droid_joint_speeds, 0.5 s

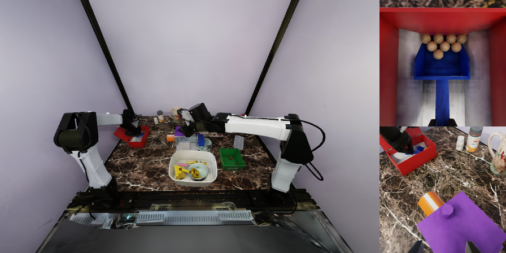R joints 61 104 91 -21 9 6, 292 50 233, 54 62 -57, 75 -66 -1, 41. L joints 2 105 70 -31 1 1, 421 409 54, 39 0 -92, 1 -100 1, 12. Camera -170 14 643, 76 -1 -65, -1 -100 0

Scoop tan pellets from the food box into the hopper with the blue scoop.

[0.00, 0.00, 0.00, 0.00, 0.00, 0.00, 0.57, 0.00, -0.16, -0.38, 0.46, -0.01, -0.01, 1.00]
